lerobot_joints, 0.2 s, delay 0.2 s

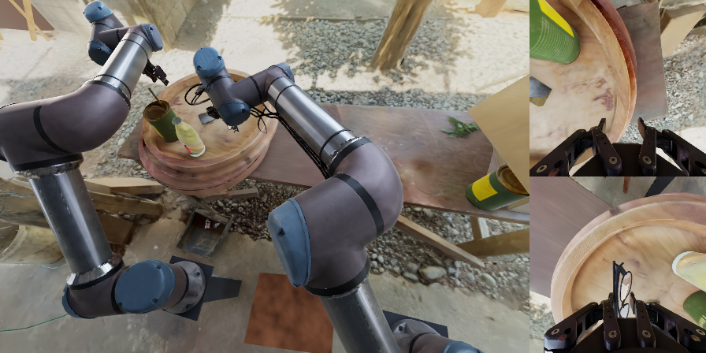R joints 131 -37 43 -116 -93 11, 611 337 165, 29 17 -94, -50 87 0, 35. L joints 109 -44 50 -106 -96 33, 762 717 184, 20 -5 -98, 25 97 0, 66. Camera 78 0 764, 43 20 -88, 23 -97 -11
{"right_j1.pos": 130.9, "right_j2.pos": -36.8, "right_j3.pos": 43.3, "right_j4.pos": -115.5, "right_j5.pos": -93.4, "right_j6.pos": 11.4, "right_grip.pos": 40, "left_j1.pos": 108.9, "left_j2.pos": -43.9, "left_j3.pos": 50.1, "left_j4.pos": -105.9, "left_j5.pos": -96.1, "left_j6.pos": 33.0, "left_grip.pos": 75}

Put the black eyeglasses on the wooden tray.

{"right_j1.pos": 131.7, "right_j2.pos": -33.3, "right_j3.pos": 44.8, "right_j4.pos": -120.7, "right_j5.pos": -93.8, "right_j6.pos": 12.7, "right_grip.pos": 0, "left_j1.pos": 108.9, "left_j2.pos": -43.9, "left_j3.pos": 50.1, "left_j4.pos": -105.9, "left_j5.pos": -96.1, "left_j6.pos": 33.0, "left_grip.pos": 75}
